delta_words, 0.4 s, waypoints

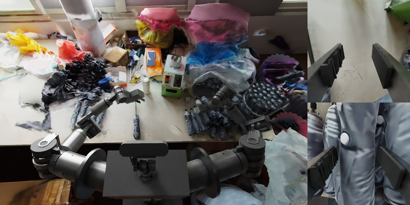R 366 1305 652, -5 98 20, 97 0 24, 54. L -128 1302 758, 49 85 18, 86 -51 7, 37. Camera 1422, -2 87 50, 100 2 0

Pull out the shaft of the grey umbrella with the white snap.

R down 9 away 1 tipaway 0 close 6 L right 0 tipaway 0 close 1
